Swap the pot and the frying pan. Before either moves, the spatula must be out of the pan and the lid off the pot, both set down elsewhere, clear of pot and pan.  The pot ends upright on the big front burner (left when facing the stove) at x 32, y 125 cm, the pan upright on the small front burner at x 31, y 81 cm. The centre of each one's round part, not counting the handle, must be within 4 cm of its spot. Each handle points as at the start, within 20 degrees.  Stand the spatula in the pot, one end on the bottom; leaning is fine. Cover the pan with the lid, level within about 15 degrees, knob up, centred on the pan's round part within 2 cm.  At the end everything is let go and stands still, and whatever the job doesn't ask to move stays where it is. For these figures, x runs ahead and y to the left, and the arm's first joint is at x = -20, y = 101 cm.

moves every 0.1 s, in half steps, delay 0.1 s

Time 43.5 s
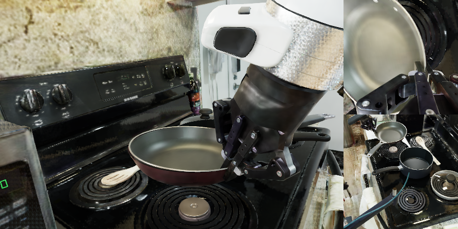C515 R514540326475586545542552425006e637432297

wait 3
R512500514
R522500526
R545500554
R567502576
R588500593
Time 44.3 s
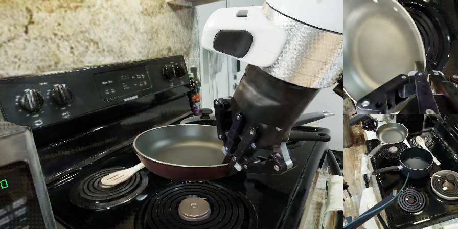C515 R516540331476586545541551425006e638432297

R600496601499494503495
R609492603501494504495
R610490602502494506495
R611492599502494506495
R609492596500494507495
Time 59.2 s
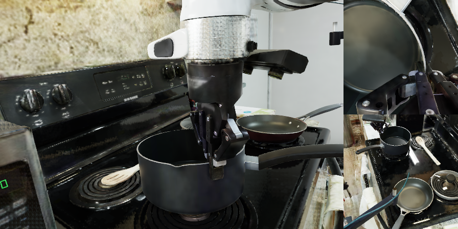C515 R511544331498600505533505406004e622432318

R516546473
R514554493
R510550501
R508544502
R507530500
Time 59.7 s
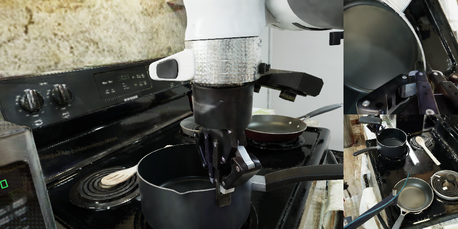C515 R512551326498600505534505406004e621432317

R507518500
R509514499499502498536
R509516499499502498536
R512516500499502498534
R513516498499502498524
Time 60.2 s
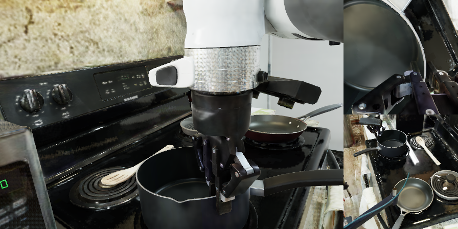C515 R511552326497600505534506406021e619433317

R514516500498502497514
R516518499
R516518499
R516518499
R515516497
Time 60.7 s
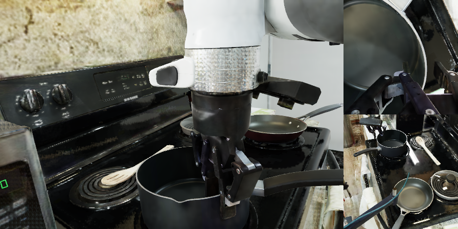C515 R511553326497600505534506406041e619433317

R509510496
R504506495
R498502494
R497500495
R495500496
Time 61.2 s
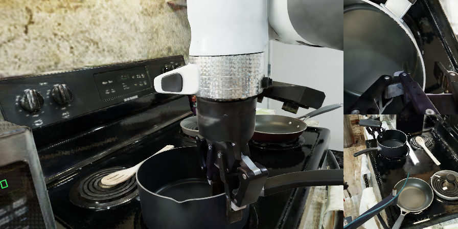C515 R513555326499600505534505406041e619433317

R496500498
hold
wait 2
R497478499
R498456501
R492412510500508500500
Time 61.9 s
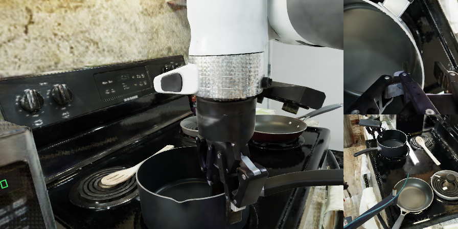C515 R512554326498600504533505406041e620432317

R493374519499516498500
R483368547497542495500
R473380568493564493500
R459424594489586491500
R447466612485600488500
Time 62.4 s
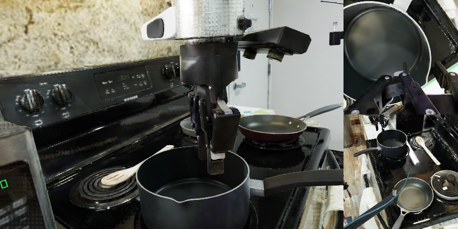C515 R508536332499600502512503401041e622432318

R433502621484610487500
R424522622481614486500
R419534621480614484500
R418536619480614484500
R416536620482614483500
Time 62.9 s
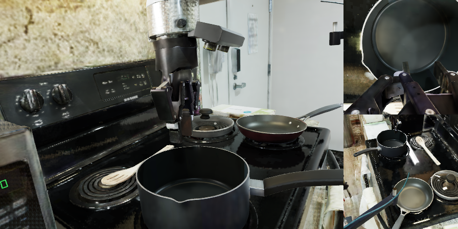C515 R498536354500600491445493417041e610437326

R415538618483616485500
R415542618483616485505
R417548617483616485505
R418552619481614486506
R417556622481614486500
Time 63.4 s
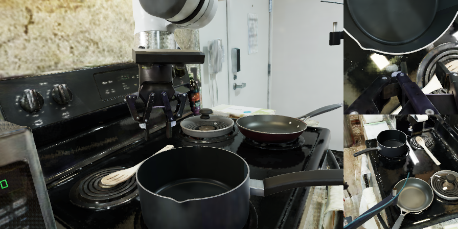C515 R485544377495598481403491478046e594449337

R420554615483606485500
R425552607484600487500
R436540581488578489500
R448528559491558489500
R465512530494534492500
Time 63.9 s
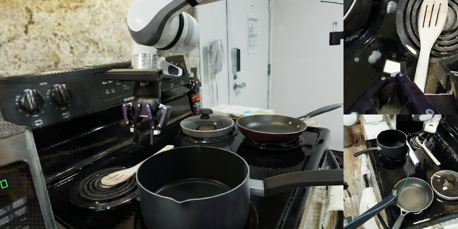C515 R473554397485596476409497542048e583465347

R477500513497516492500
R488494503498506494500
R494492499
R497494499
hold
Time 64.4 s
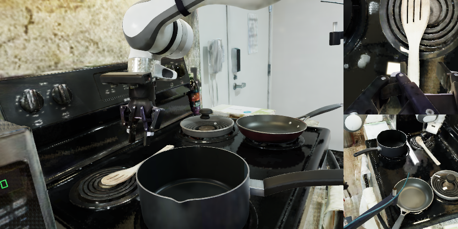C515 R470555400484596476414499551048e580471350

hold
hold
hold
hold
hold
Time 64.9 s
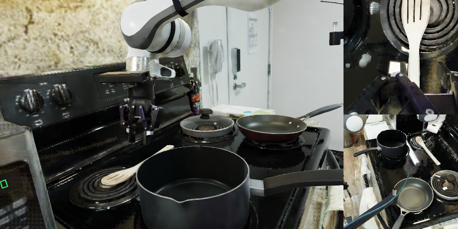C515 R470555400486596476414501551048e579473350

hold
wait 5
R507520503
R510542508
R511574509
R509598511
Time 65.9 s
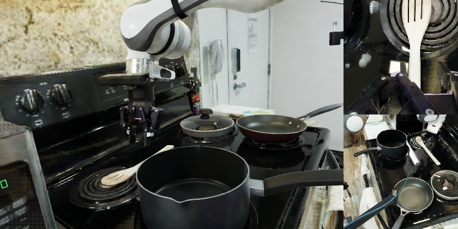C515 R470557400487596476414502552048e578474350

R506594508
R502580506501496504500
R499548503502496506500
R498524501502496506500
R498510501502496506500
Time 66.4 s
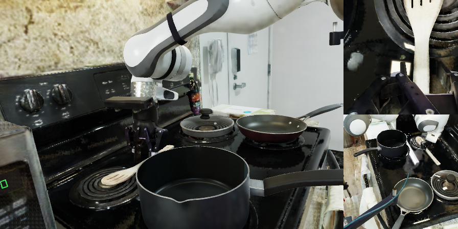C515 R471571401488596476415502553048e576478351

R499504498501496504500
R499504498501496504500
R499504498501496504500
R499506498501496504460
R499506498501496504460
R501506497501496504460
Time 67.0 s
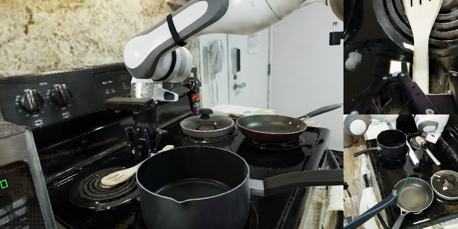C515 R471572402487596476415502552039e576478351

R503504498499498503467
R504500499499498503477
R505500497498498501478
R505500497500500500478
R505500497
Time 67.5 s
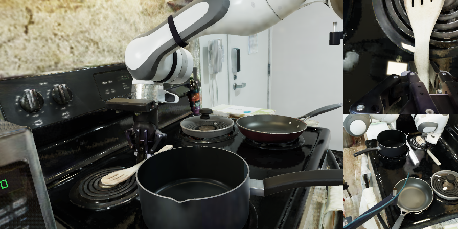C515 R471572402486596476414500551023e577478351

R505486497
R503474498
R502448499
R502424499
R503410498
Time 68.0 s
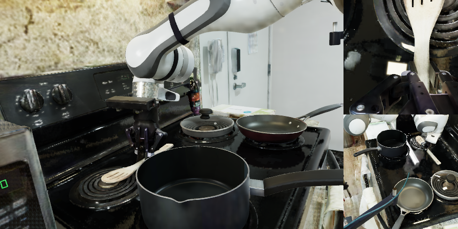C515 R471570402485596476414499551023e577476351

R506406498
R506422501
R507438503501502494490
R504462507501502494490
R503480508502504492490
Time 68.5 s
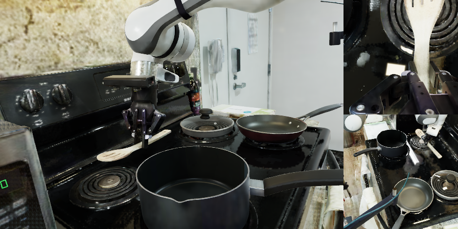C515 R471557400483595475413498549023e580471350

R504488509502504492490
R502490511503504493490
R500490512503504493490
R500490512503504493490
R498490511504502495490
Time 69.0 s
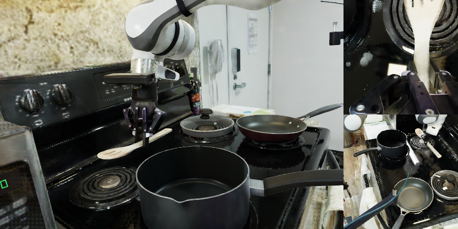C515 R472556400485595474413500550023e580470350

R493492512
R489496509
R490502507
R492504503
R496504501
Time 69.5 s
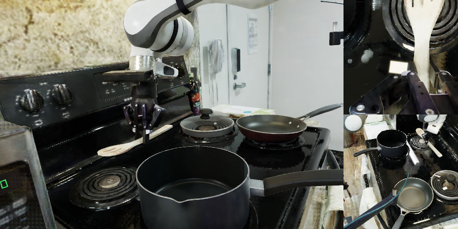C515 R472554401486596476414500551023e580471350

hold
hold
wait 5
R503480498
R503462498
R514430481506492498490
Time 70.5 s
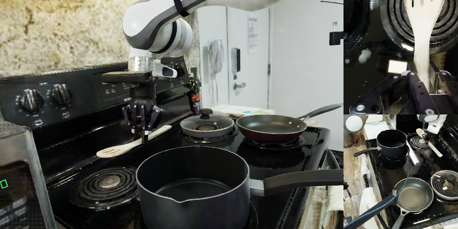C515 R471554402486596476414500550023e579472350

R527404465512486497490
R555406428527468494490
R584420394539454491490
R612446364548442490490
R628466346553436489490
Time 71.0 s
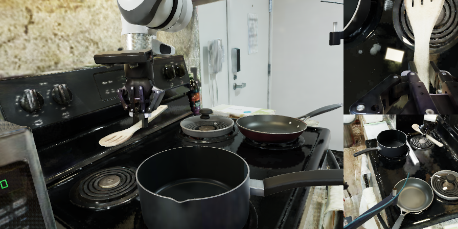C515 R474540395492599490407496537023e584461342

R642480342553432489490
R655494343549432487490
R646520365541440490490
R626532386533450492490
R594560421521464498490
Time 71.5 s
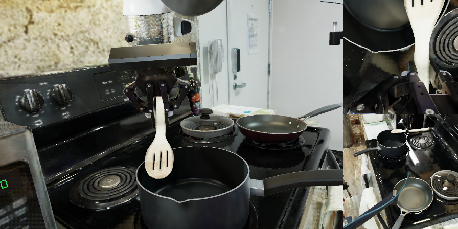C515 R490535371499597524400499499023e602440324

R566584447510476501490
R542588470502486503490
R526582481499492503490
R514562486499494503490
R508548490499494503490
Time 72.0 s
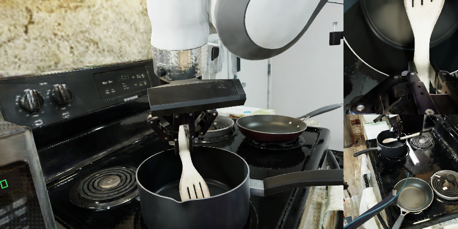C515 R500547364498595531401502488023e609437321

R504534492499494503490
R504524492498496504490
R503516493498496504527
R503512491498496504527
R503512491499496503527
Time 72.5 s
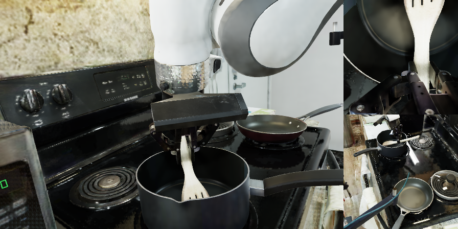C515 R500551364498595531401502488027e607437321

R503512491499496503518
R503512491499496503509
R505510489
R504506492
R503500493
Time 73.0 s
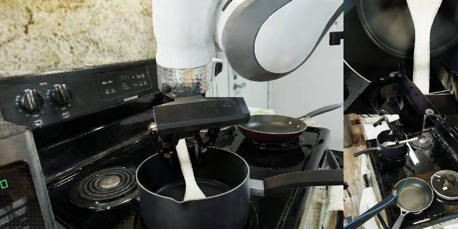C515 R500553363497595531401501487050e607437321

R502496496
R502494499
R503494501
R503494501
R503494501
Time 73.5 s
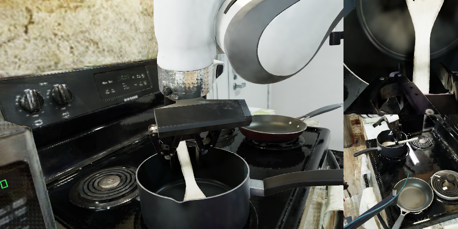C515 R500553363496595531401500486051e607437321

R504496499
R503498498
hold
hold
hold
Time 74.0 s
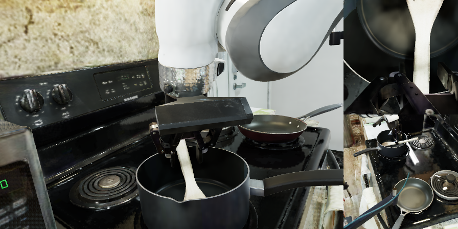C515 R500553363496595530401500486051e609437321

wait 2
R500480500
R501460502
R503428515
R507402529
R516396571496498498500
R523404607493496497500
R531418638491496497500
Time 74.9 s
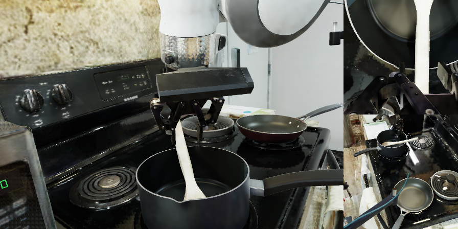C515 R502540368495595531401499487051e614435322

R531428652488498496500
R530438655488498496500
R526442655488496496500
R522456658488496496500
R519470663488494496500
